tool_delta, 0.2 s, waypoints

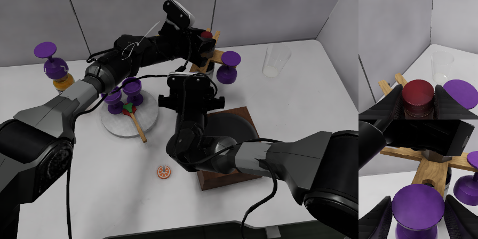R 31 514 407, 4 31 95, 100 -1 -4, 49. L 65 468 508, 76 34 56, 59 1 -81, 30. Camera 694, 0 86 51, 100 0 0

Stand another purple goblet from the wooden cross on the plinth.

R497503490498499501490 L500500500500500500491
